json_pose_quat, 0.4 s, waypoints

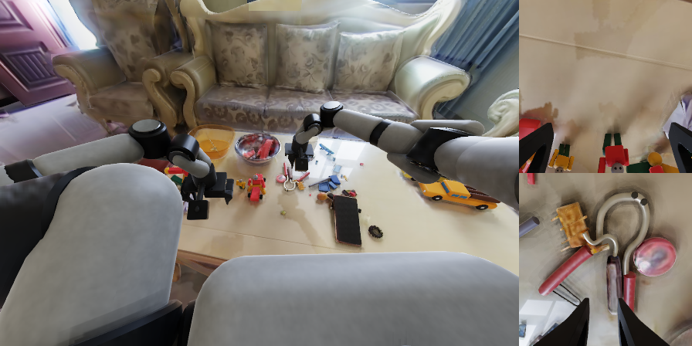R 552 -97 76, 1 -1 -100, 10 100 -1, 21. L 349 197 130, -1 4 -100, -2 100 4, 89. Base. Camera 65 61 538, 70 -2 -72, -2 -100 0
{"right": {"position": [0.552, -0.097, 0.076], "rotation": [0.006, 0.049, 0.999, -0.005], "gripper": 0.021}, "left": {"position": [0.349, 0.197, 0.130], "rotation": [0.005, 0.012, -1.000, -0.020], "gripper": 0.089}, "base": [0.000, 0.000, 0.000]}

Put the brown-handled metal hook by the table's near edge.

{"right": {"position": [0.557, -0.085, 0.057], "rotation": [0.001, 0.009, 1.000, 0.003]}}
